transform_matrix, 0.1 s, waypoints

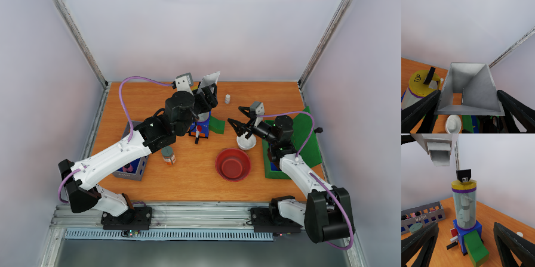R 327 -135 278, 61 79 -4, 79 -62 -5, 69. L 324 -13 422, 90 -40 -18, -23 -77 60, 72. Camera -160 -12 966, 51 2 -86, 1 -100 -1
right matrix: 0.065 0.786 0.614 0.327 -0.005 -0.615 0.788 -0.135 0.998 -0.054 -0.036 0.278; gripper: 0.069
left matrix: 0.379 -0.226 0.897 0.324 0.500 -0.766 -0.405 -0.013 0.779 0.602 -0.177 0.422; gripper: 0.072

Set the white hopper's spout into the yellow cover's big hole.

right matrix: -0.007 0.831 0.556 0.336 0.000 -0.556 0.831 -0.148 1.000 0.006 0.003 0.280; gripper: 0.070
left matrix: 0.210 -0.163 0.964 0.356 0.032 -0.984 -0.173 -0.039 0.977 0.067 -0.201 0.419; gripper: 0.066
